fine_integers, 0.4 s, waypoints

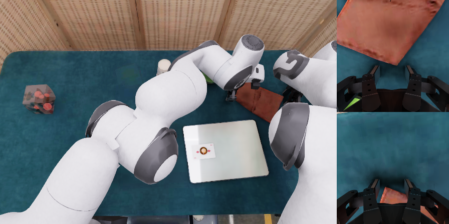R 625 -464 18, 0 3 -100, -100 1 0, 45. L 620 -221 17, 0 -2 -100, -100 1 0, 46. Camera 147 -22 891, 38 5 -92, 12 -99 -1
62458,-46378,1767,-21942,22262,340,4515,61981,-22094,1700,21947,-22206,214,4591

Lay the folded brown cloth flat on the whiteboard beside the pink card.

62193,-45731,1595,-21885,22232,338,4527,62315,-22689,1496,21918,-22241,219,4571
